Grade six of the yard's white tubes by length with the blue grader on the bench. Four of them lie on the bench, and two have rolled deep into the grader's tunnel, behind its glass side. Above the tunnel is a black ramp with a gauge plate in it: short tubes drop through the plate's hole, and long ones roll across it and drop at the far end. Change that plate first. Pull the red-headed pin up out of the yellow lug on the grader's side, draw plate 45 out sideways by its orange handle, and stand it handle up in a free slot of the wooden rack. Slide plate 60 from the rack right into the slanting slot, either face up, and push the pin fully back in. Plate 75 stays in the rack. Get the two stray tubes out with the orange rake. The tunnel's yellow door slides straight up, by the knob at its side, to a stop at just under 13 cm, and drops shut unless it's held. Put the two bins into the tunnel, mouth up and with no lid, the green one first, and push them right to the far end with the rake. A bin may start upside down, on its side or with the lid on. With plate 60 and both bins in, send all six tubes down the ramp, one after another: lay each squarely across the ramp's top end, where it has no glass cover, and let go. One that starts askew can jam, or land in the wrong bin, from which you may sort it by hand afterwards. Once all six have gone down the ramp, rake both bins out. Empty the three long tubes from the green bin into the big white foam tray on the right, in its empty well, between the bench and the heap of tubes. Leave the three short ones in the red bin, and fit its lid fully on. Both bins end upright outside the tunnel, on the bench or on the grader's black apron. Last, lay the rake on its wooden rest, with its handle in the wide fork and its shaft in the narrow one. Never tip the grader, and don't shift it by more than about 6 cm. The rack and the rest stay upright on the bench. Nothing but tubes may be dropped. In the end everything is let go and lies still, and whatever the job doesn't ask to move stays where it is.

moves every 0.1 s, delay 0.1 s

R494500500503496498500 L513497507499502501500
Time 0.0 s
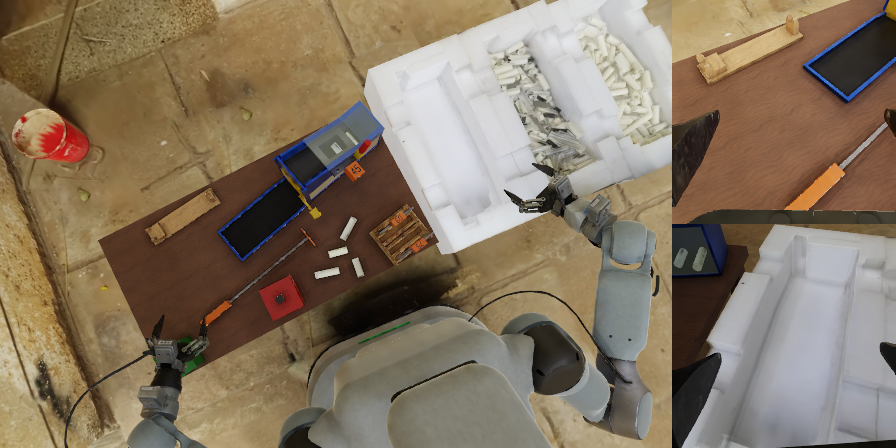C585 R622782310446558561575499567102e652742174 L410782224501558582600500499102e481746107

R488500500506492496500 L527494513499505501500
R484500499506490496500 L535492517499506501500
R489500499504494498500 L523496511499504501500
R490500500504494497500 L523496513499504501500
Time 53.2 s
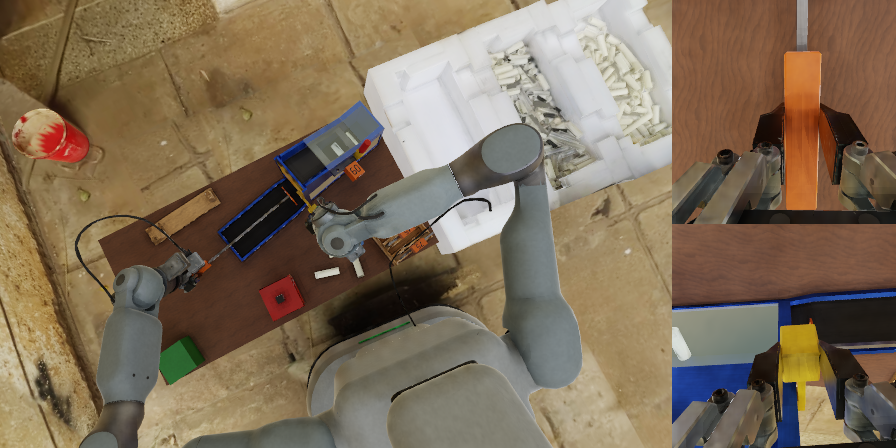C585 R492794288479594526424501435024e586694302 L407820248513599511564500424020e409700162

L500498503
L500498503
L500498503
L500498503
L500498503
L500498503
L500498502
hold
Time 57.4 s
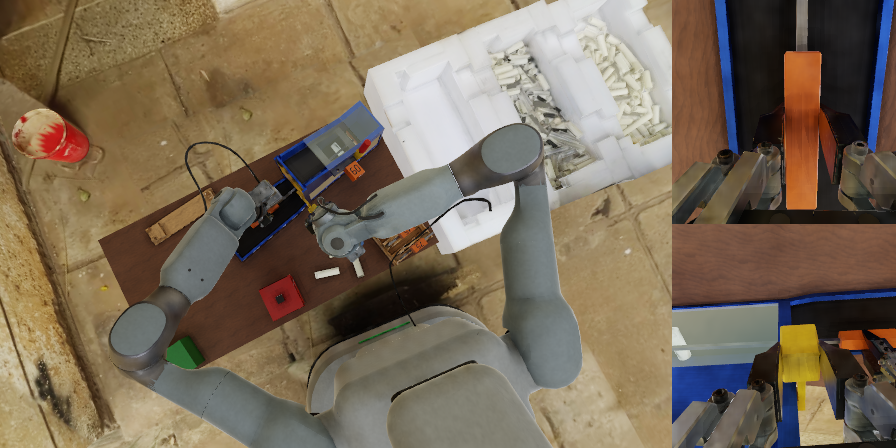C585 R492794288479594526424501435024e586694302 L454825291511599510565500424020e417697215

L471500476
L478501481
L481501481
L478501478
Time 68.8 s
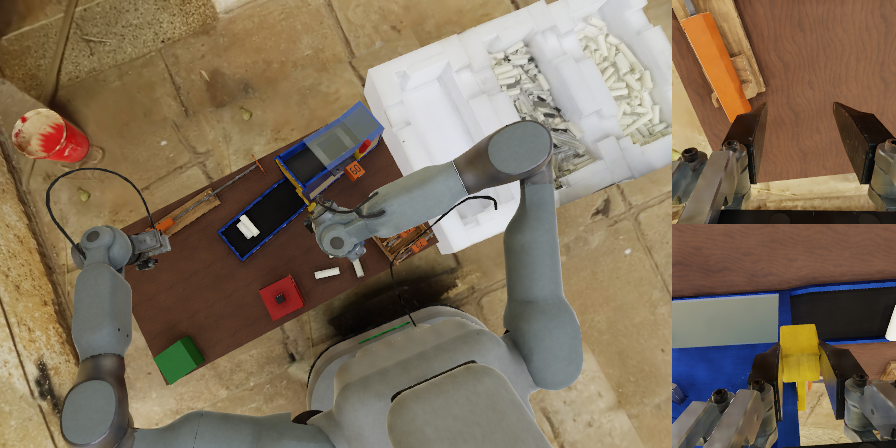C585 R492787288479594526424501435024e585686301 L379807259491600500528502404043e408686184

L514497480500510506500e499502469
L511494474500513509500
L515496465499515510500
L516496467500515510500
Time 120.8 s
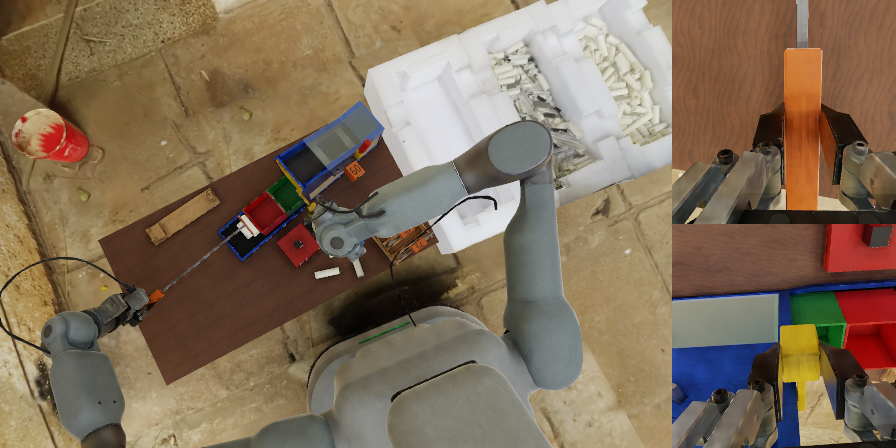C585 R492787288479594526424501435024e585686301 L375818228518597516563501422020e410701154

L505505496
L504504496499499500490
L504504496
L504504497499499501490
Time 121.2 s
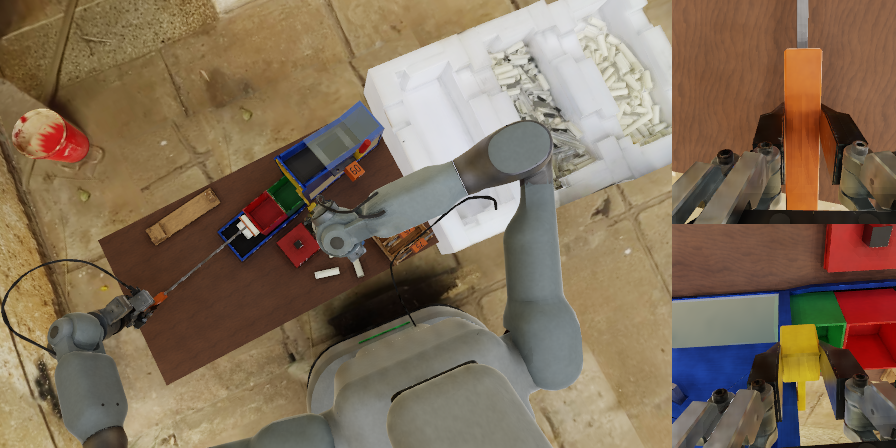C585 R492787288479594526424501435024e585686301 L377820226517597515564500423020e411700152

L504504497
L503502498
L502501499
hold
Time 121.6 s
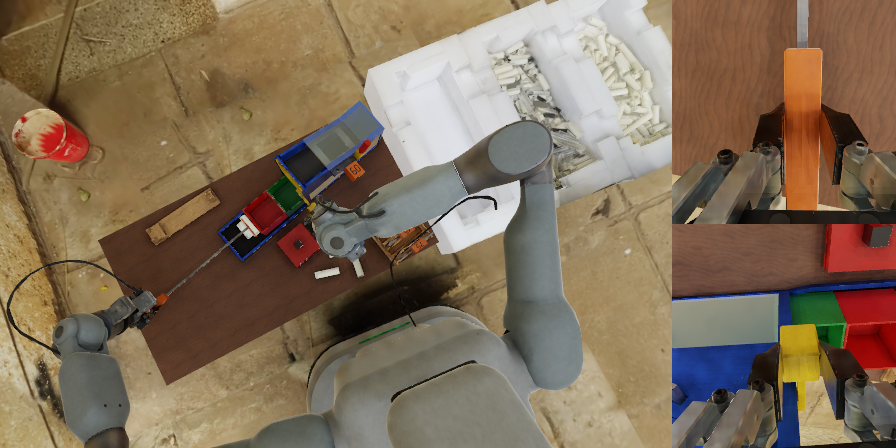C585 R492787288479594526424501435024e585686301 L377821225516598514565500424020e411700152

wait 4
L505500504
L510500509
L515499513
L517499515
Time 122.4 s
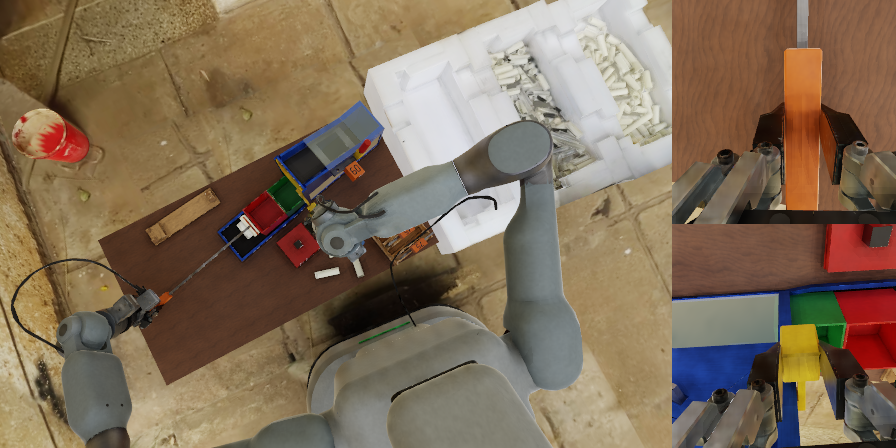C585 R492787288479594526424501435024e585686301 L380821226516598514565500424020e411700152

L521499520
L525499524
L530499528
L531499529
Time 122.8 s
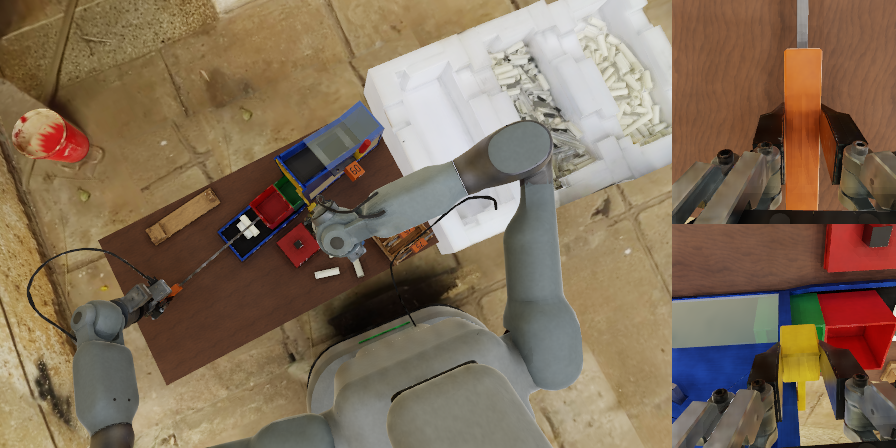C585 R492787288479594526424501435024e585686301 L388821233516598513565500424020e410701153

L523499521
L523498521
L525498523
L527498525
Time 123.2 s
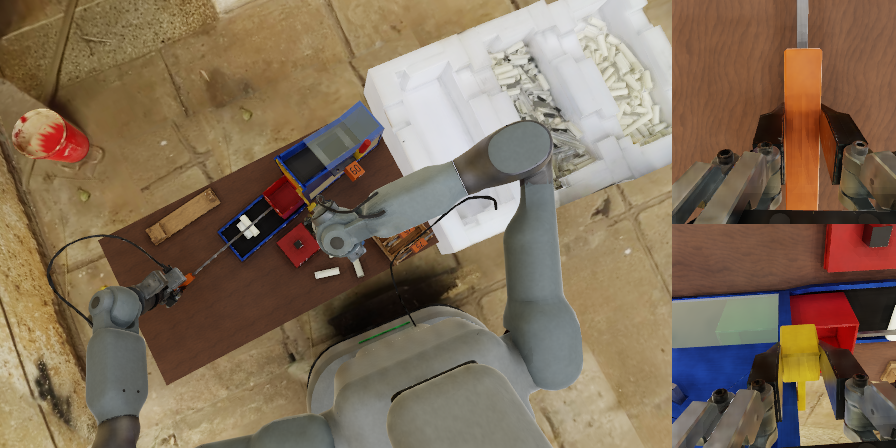C585 R492787288479594526424501435024e585686301 L397821240516598513566500424020e410703156

L527498525e500512509
L527499525e500514510
L528500523
L527500522
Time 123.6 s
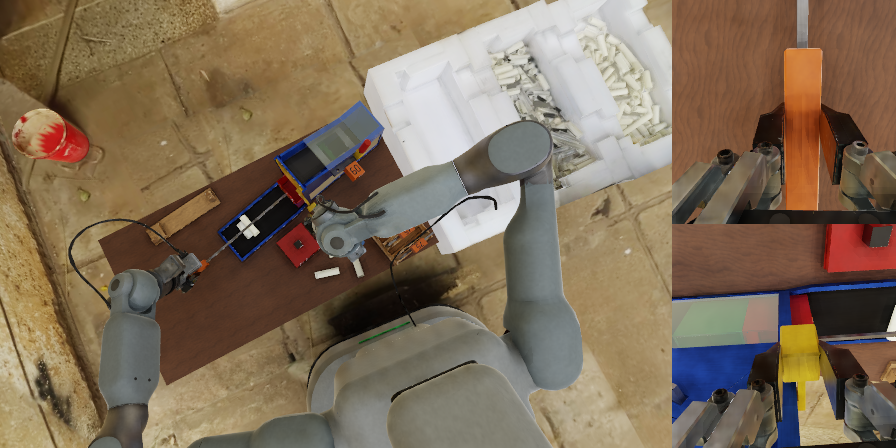C585 R492787288479594526424501435024e585686301 L407821250516598514565500424020e410707160

L527499524
L526498524
L526498524
L525498523
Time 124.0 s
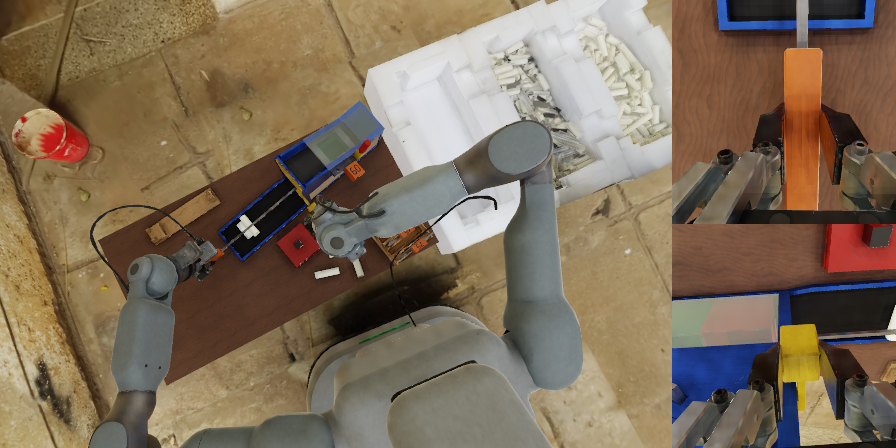C585 R492787288479594526424501435024e585686301 L416822257516598513565500424020e410710165

L526498523
L515498515
L511498512
L511498512
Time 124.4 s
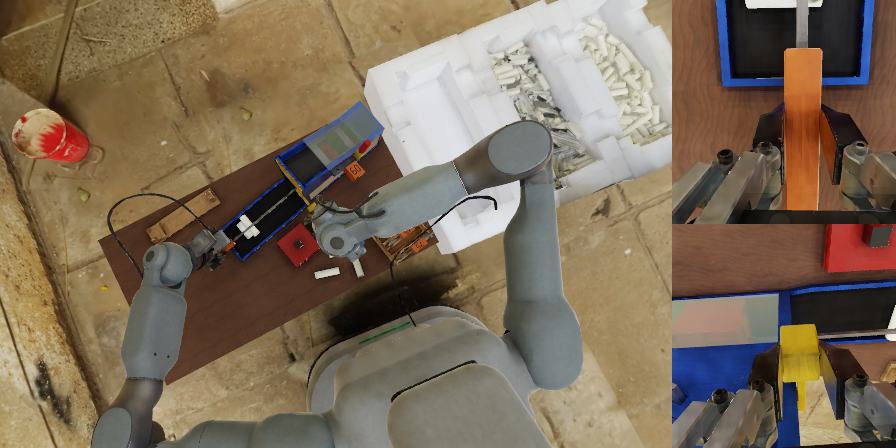C585 R492787288479594526424501435024e585686301 L424822264516598514565500424020e410713170

L513498513
L511498511
L508498509
L507498508
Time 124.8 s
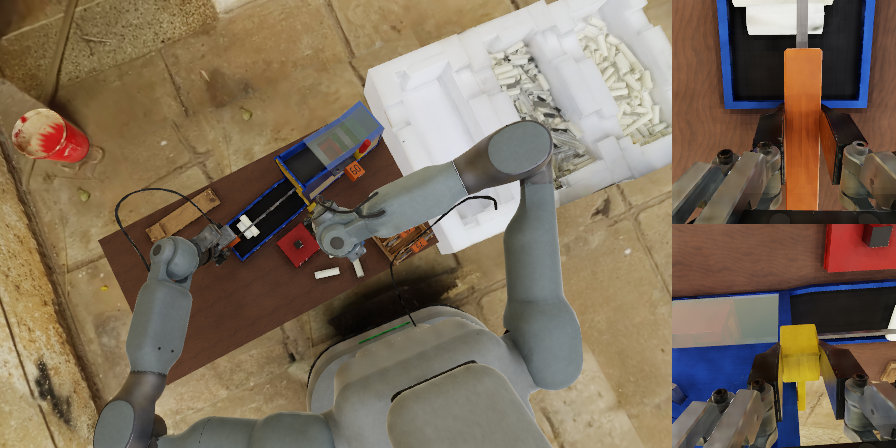C585 R492787288479594526424501435024e585686301 L428821267516598513565500424020e410714173

L506499507
L506499507
L506498507
L506498507
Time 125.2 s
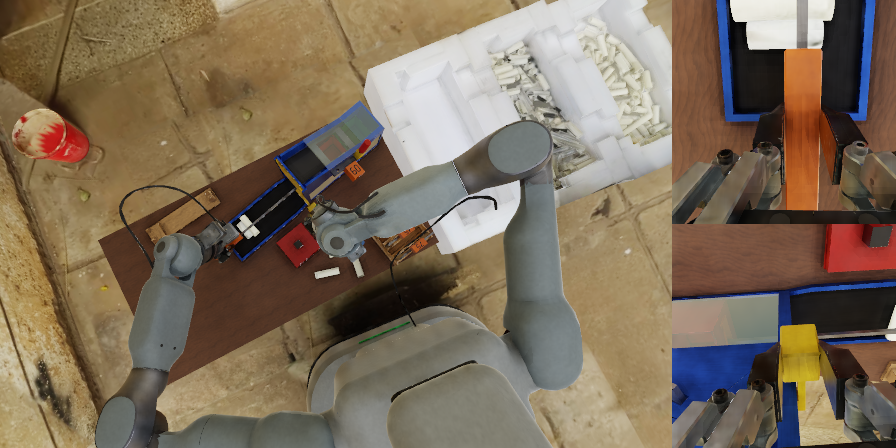C585 R492787288479594526424501435024e585686301 L430822268516598514565500424020e410715174

L506498507
L504498506
L503498504
L502498503
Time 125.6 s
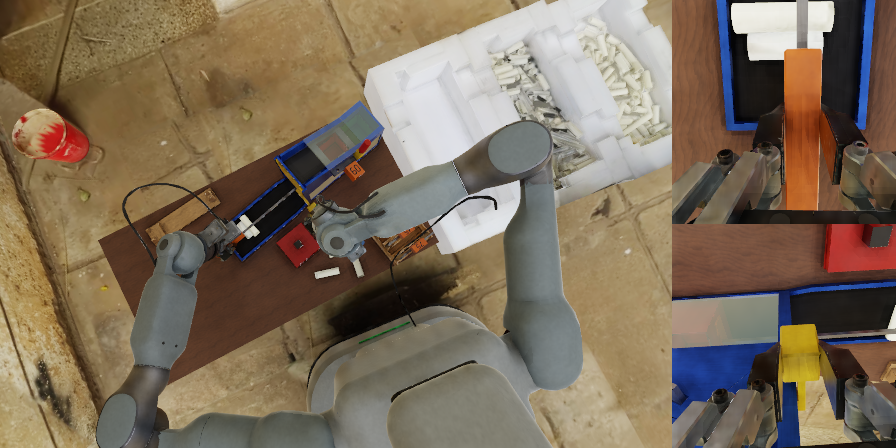C585 R492787288479594526424501435024e585686301 L431821270516598514565500424020e410715175

L501498503
L501499503
L501499503
L501499503
L501499503
L501499503
L501499502
L500499502
L500499502
L500499502
L501499501
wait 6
L489499491
L478499481
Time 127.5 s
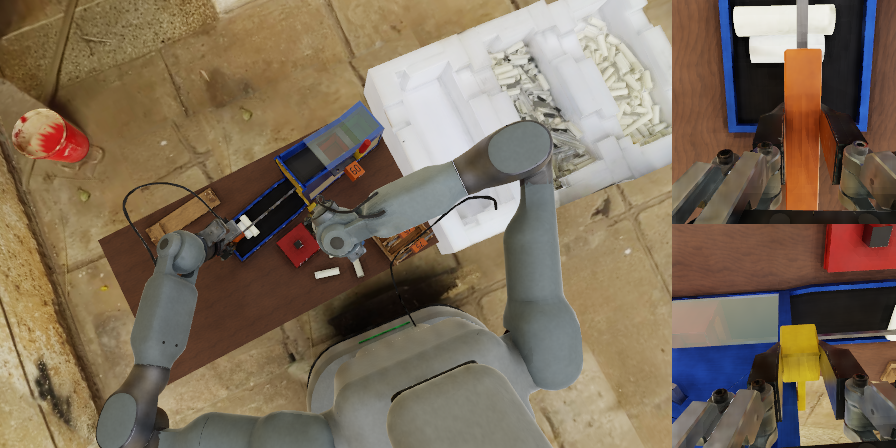C585 R492787288479594526424501435024e585686301 L431821270517598514564500423020e410715175

L471501475
L471503473
L470503472
L470503471
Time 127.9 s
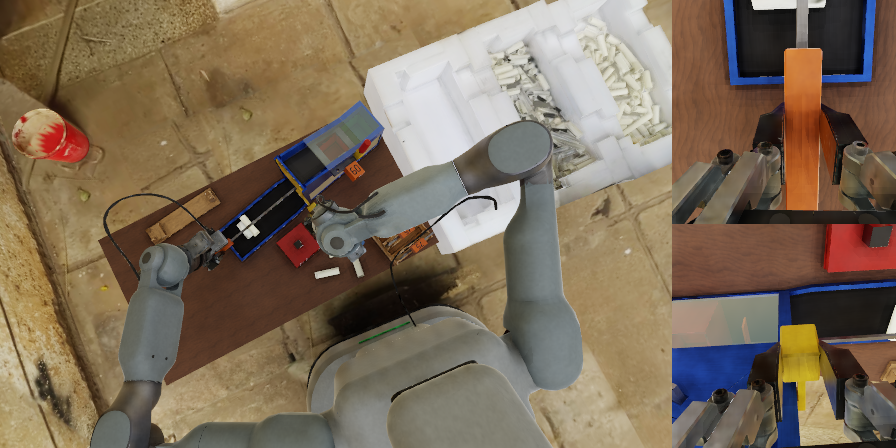C585 R492787288479594526424501435024e585686301 L421820263517597515564501423020e410711168

L469504473
L468504473
L468503475
R499515501 L469503493
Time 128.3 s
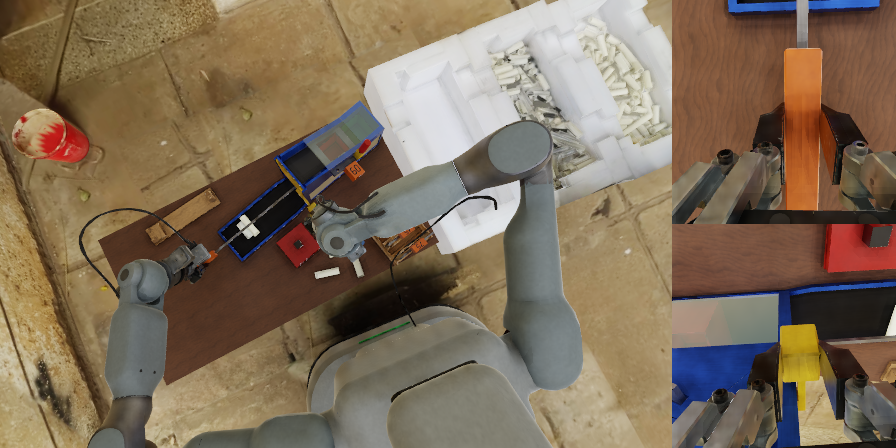C585 R492787288479594526424501435024e585686301 L410820254517597515564501423020e410709163

R499530501 L470502510498500500490
R500536501 L471500520499501500490e501517522
R499535501 L468500521500501501490e502517524
R499536501e499532499 L470501522500501501490
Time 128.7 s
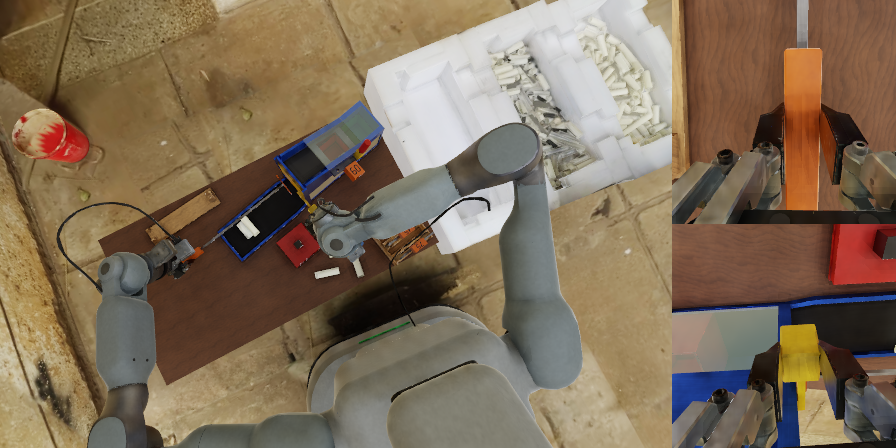C585 R492798288479594526424501435024e584692301 L400820259517597514562500421020e410712169

R499535501e501534498 L471502520
R499525501 L471499522499501500490
R499516501 L469499521
R499511501 L470499520499500501490
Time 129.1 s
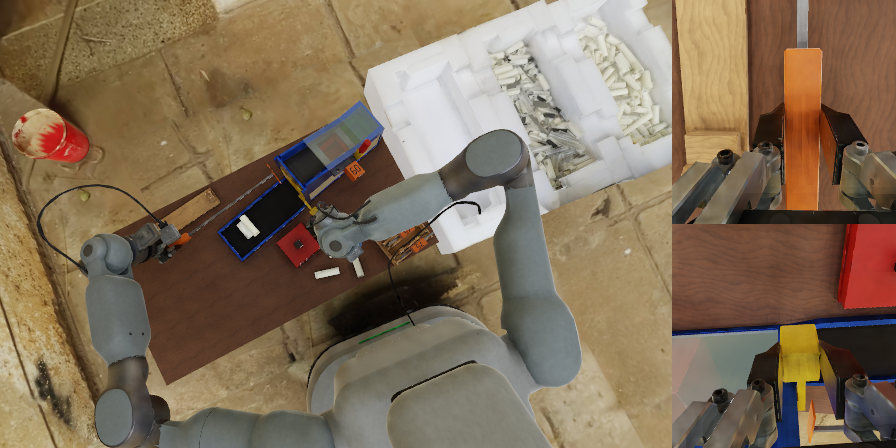C585 R492809288479594526424501435024e583702301 L391819270518597514559500419020e411716182

R499506501500500501523 L469503518499501501490
R499502501500500501523e504508499 L467507518499502501490
R500501500500500500520e505509499 L469507514
R506504497499501499506 L479505502
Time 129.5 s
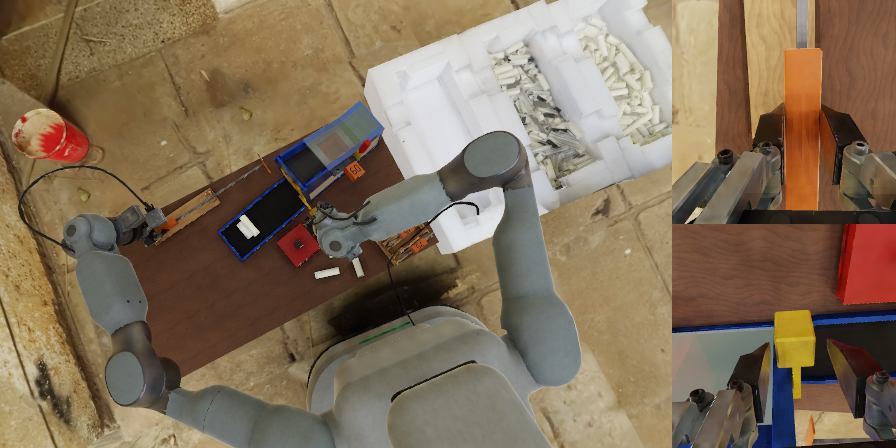C585 R490811289477594527424500435042e583704301 L381820281519597514555501416020e415719197

R505504498 L488503494
R505503498 L494503493
R504503497 L497502495
R508490491499497499500 L497502495
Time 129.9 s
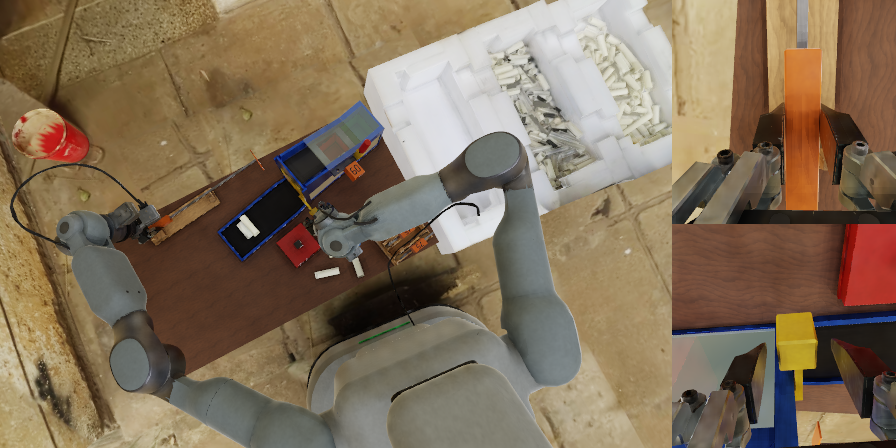C585 R490811289477594527424500436045e584704301 L378820282518597514556501417020e416719203

R511477484499495498500 L497502495
R511473482499494499500 L498502495
R509486477499488499500 L498502495
R512498472499483498500 L498502495
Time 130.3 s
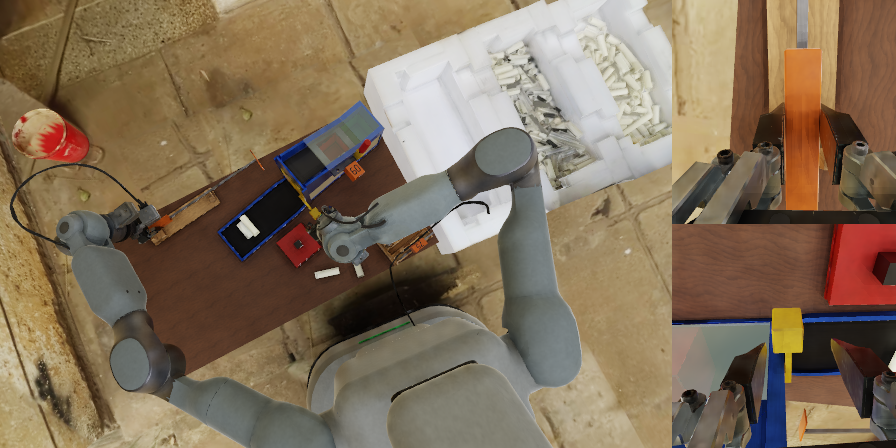C585 R492802284475594525429500430045e587700301 L378820282518597514556501417020e416719203

R512506469499480498500e512504500 L497502494
R512509470499480498500e512507500 L497502494
R512512468498481498500 L497502494
R512512468498480498500 L497502494
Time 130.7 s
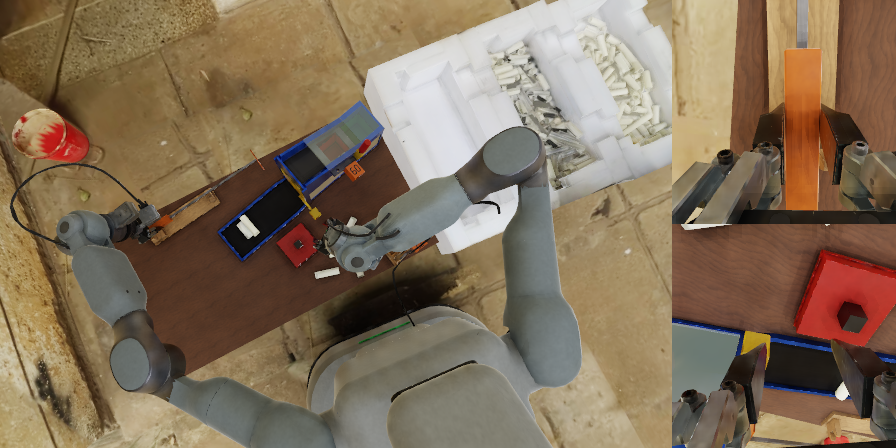C585 R494803274470594518451501413045e590700301 L378820282518597514556501417020e416719203

R513513470498480498500 L497502494e499494502
R513513471499481498500 L498501496e499494502
R513513472499481497500 L496500497
R513514471499480497500 L498500499
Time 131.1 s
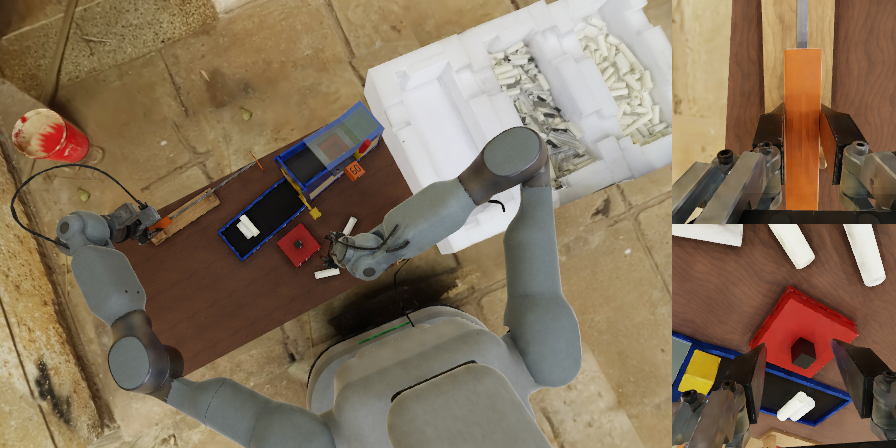C585 R497807263467594508477500403045e591700302 L378821281518598513556500417020e416718203

R512514473500481498500 L498501498
R512515475499484497500e486490500 L498501498
R511512480499488497500e483486500 L498501498
R508510489501491498500 L499501499
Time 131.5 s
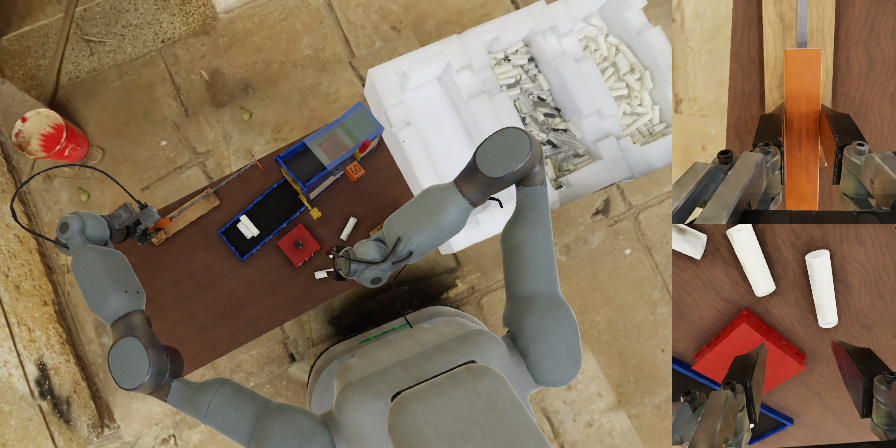C585 R499811253467594499503500400045e587698302 L378821281518598513556500417020e416718203

R508511491500493498500 L499501499
R507511490499494498500
R507510493500496498500e489493499
R507508493500496498500e488491499 Le499495503
